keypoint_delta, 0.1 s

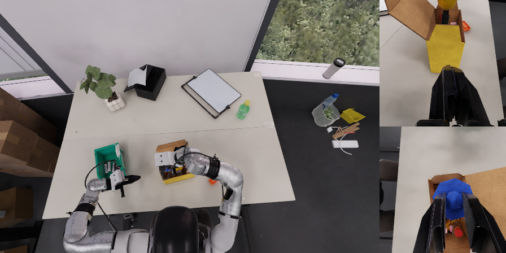R -93 782 199, -53 85 -2, -14 -7 99, 18. L -224 847 158, 86 42 28, 31 -1 -95, 0. Camera 1002, 0 90 43, 100 0 0

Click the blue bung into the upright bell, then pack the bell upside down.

R497502507498498506505504471 L500500500
